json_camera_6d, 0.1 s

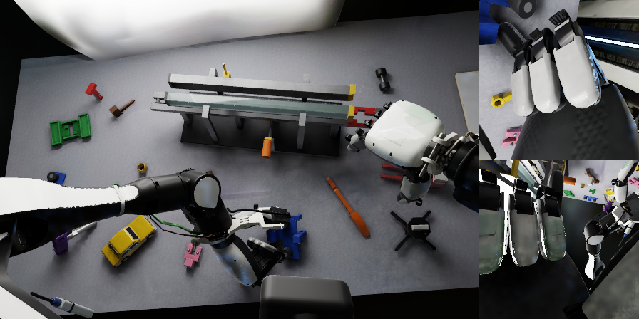R 241 15 701, -46 62 64, 61 74 -28, 94, tips 42 134 71, 46 12 80, 23 76 8, 36 74 -7, 49 74 -22. L 62 151 820, 34 -12 93, 10 99 9, 34, tips 27 -108 64, 26 -48 67, 13 -81 3, 28 -79 -10, 44 -78 -23. Camera 852, -11 -29 -95
{"right": {"position": [0.241, 0.015, 0.701], "rotation": [0.648, -0.261, 0.715, 0.609, 0.742, -0.282], "gripper": 0.094, "thumb": [0.042, 0.134, 0.071], "index": [0.046, 0.012, 0.080], "middle": [0.023, 0.076, 0.008], "ring": [0.036, 0.074, -0.007], "little": [0.049, 0.074, -0.022]}, "left": {"position": [0.062, 0.151, 0.820], "rotation": [0.936, -0.063, -0.347, 0.101, 0.991, 0.092], "gripper": 0.034, "thumb": [0.027, -0.108, 0.064], "index": [0.026, -0.048, 0.067], "middle": [0.013, -0.081, 0.003], "ring": [0.028, -0.079, -0.010], "little": [0.044, -0.078, -0.023]}}

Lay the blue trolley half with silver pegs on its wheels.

{"right": {"position": [0.240, 0.016, 0.701], "rotation": [0.648, -0.261, 0.716, 0.609, 0.741, -0.281], "gripper": 0.094, "thumb": [0.042, 0.134, 0.071], "index": [0.046, 0.012, 0.080], "middle": [0.023, 0.076, 0.008], "ring": [0.036, 0.074, -0.007], "little": [0.049, 0.074, -0.022]}, "left": {"position": [0.061, 0.152, 0.824], "rotation": [0.936, -0.063, -0.347, 0.100, 0.991, 0.092], "gripper": 0.000, "thumb": [0.027, -0.101, 0.062], "index": [0.026, -0.054, 0.066], "middle": [0.013, -0.081, 0.003], "ring": [0.028, -0.079, -0.010], "little": [0.044, -0.078, -0.023]}}
